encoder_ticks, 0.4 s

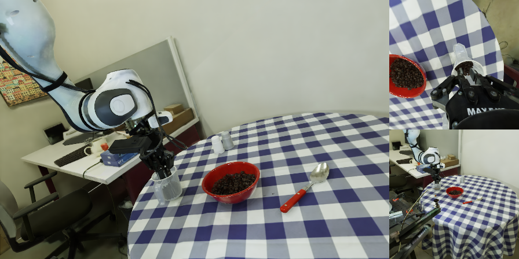R joints 20 34 -10 -125 14 159 -2, 546 79 71, 0 0 -100, 0 100 0, 22. Camera 133 -399 382, 76 57 -30, 49 -82 -31
2272,2436,1934,627,2209,3852,2028,22

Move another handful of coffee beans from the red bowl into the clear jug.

2297,2361,1901,606,2188,3795,2040,23
